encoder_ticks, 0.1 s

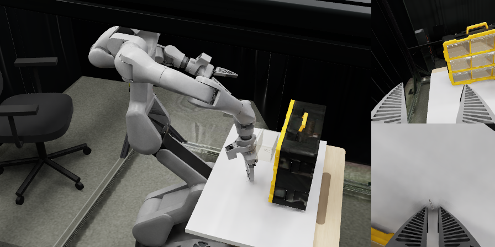R joints 3 -22 -127 -82 -43 31 33, 254 -63 20, 16 7 -98, -38 92 0, 22. L joints 155 -18 -3 -168 27 20 -27, 110 256 309, 93 -1 -37, -11 -96 -26, 119. Base. Camera 290 -1589 1340, -18 81 -56, 98 22 0
2086,1803,597,1119,1561,2395,2423,22,3811,1846,2015,136,2352,2279,1740,119,0,0,2048

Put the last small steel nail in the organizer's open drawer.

2085,1803,597,1120,1561,2395,2423,23,3811,1846,2015,136,2352,2279,1740,119,0,0,2048
